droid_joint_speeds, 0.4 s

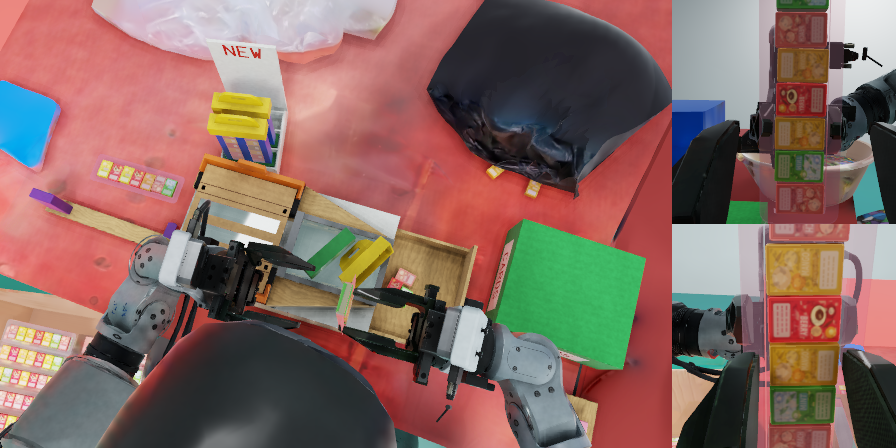R joints -33 -51 45 -11 55 -22 61, 166 6 260, -21 97 16, 98 21 -1, 29. L joints 10 20 5 -23 -44 -5 -80, 153 61 265, 19 -89 43, -98 -21 -1, 49. Camera 115 -1 788, 22 11 -97, 46 -89 0

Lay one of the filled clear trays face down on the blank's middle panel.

[0.00, 0.00, 0.00, -0.01, 0.00, 0.00, -0.01, 0.78, 0.00, 0.00, -0.01, 0.00, -0.01, 0.00, 0.01, 0.39]
